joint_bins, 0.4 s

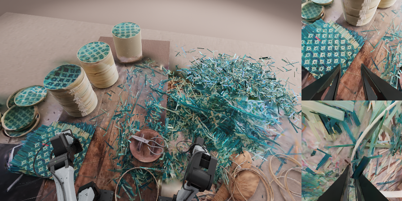R joints -18 108 48 -31 15 34, 243 -355 15, -10 -24 -97, -77 -59 23, 13. L joints 32 52 50 -49 0 0, 218 367 256, 54 33 -78, 53 -85 1, 47. Camera -28 -87 1111, 56 6 -82, 11 -99 0

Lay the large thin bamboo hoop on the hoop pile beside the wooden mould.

128 127 126 130 128 128 0 128 128 128 128 128 128 120
